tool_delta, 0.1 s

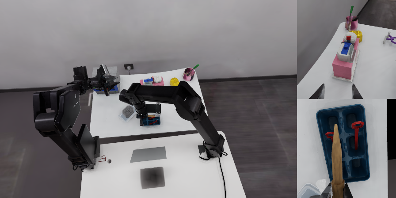R -38 850 337, 15 99 -1, -4 -1 -100, 13. L -183 725 490, 85 35 39, 41 0 -91, 28. Camera 931, -1 89 46, 100 2 0

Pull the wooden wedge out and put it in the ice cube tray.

R498496498502499501487 L500500500500500500501
